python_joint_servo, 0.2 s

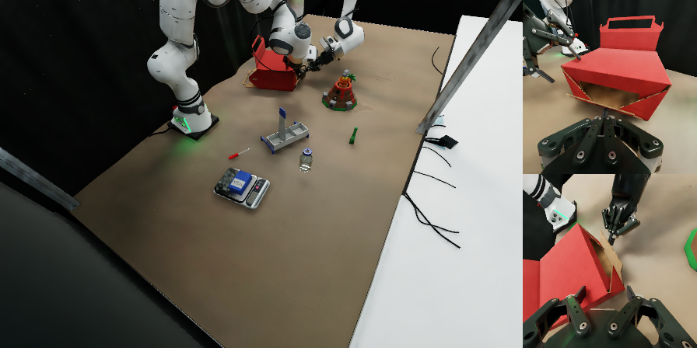R joints 11 27 44 -128 36 154 -57, 269 1 109, -32 47 -83, 89 -15 -43, 86. L joints 20 47 -48 -127 -25 129 136, 280 146 58, -68 -54 -50, -63 78 0, 0. Camera 811 -1087 771, -37 48 -80, 84 54 -6
right.servo_j([0.196, 0.473, 0.776, -2.227, 0.629, 2.688, -0.990])
right.gripper.move(0.086)
left.servo_j([0.341, 0.825, -0.834, -2.216, -0.441, 2.256, 2.379])
left.gripper.move(0.000)

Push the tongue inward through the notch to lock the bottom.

right.servo_j([0.206, 0.486, 0.767, -2.231, 0.621, 2.705, -0.990])
left.servo_j([0.309, 0.839, -0.839, -2.195, -0.452, 2.274, 2.358])
